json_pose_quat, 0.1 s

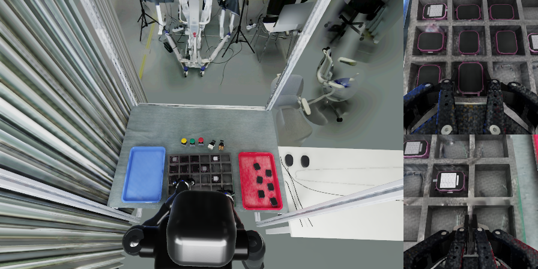R 294 -153 41, 57 4 -82, 6 -100 0, 7. L 353 93 55, 58 3 -82, 6 -100 0, 41. Camera 11 -18 1283, 48 1 -88, 4 -100 1
{"right": {"position": [0.294, -0.153, 0.041], "rotation": [0.011, -0.953, -0.028, -0.301], "gripper": 0.007}, "left": {"position": [0.353, 0.093, 0.055], "rotation": [0.009, -0.953, -0.029, -0.302], "gripper": 0.041}}

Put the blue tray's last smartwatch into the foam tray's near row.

{"right": {"gripper": 0.000}, "left": {"position": [0.351, 0.095, 0.059], "rotation": [0.010, -0.954, -0.028, -0.298], "gripper": 0.056}}
